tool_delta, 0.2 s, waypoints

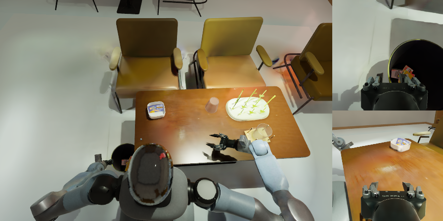R 295 1086 405, -77 53 36, 42 0 91, 67. L -436 1479 371, 2 90 43, 99 -9 13, 44. Camera 1778, 1 87 50, 100 -2 0

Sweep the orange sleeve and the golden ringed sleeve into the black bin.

done
